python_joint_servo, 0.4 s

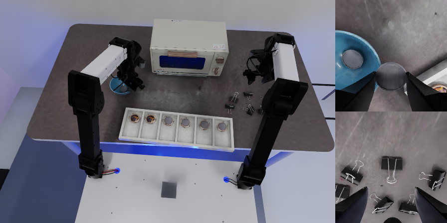R joints -10 127 123 -84 -1 -19, 432 -377 105, 1 0 -100, 17 -99 0, 58. L joints -15 117 101 -75 0 25, 371 202 92, -1 1 -100, -65 -76 0, 38. Camera -175 11 857, 49 2 -87, 6 -100 2
right.servo_j([-0.169, 2.210, 2.153, -1.464, -0.013, -0.340])
right.gripper.move(0.058)
left.servo_j([-0.264, 2.037, 1.765, -1.316, 0.006, 0.445])
left.gripper.move(0.038)

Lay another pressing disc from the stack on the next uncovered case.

left.servo_j([-0.610, 1.739, 1.359, -1.186, 0.007, 0.082])
left.gripper.move(0.026)
